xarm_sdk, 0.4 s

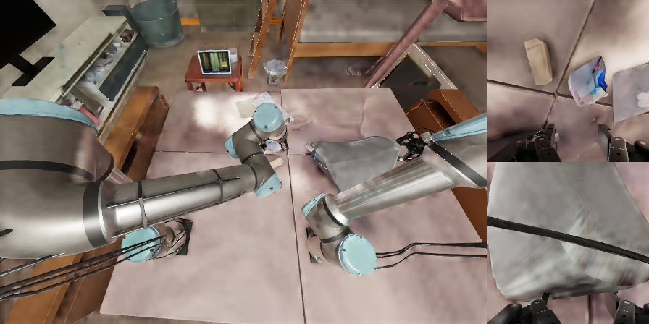R 458 -784 89, 4 37 -93, 100 1 5, 68. L 450 -160 216, 36 -36 -86, 90 37 23, 56. Camera 69 -1 766, 42 4 -91, 4 -100 -2
right.set_servo_cartesian([458.3, -784.1, 88.5, 177.2, -21.5, 91.5])
right.set_gripper_position(660)
left.set_servo_cartesian([450.2, -159.6, 215.9, 165.2, 27.5, 105.3])
left.set_gripper_position(548)

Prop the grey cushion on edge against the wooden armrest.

right.set_servo_cartesian([459.8, -760.5, 90.5, 177.2, -22.5, 91.5])
right.set_gripper_position(655)
left.set_servo_cartesian([449.7, -191.0, 201.6, 164.3, 26.9, 101.4])
left.set_gripper_position(549)
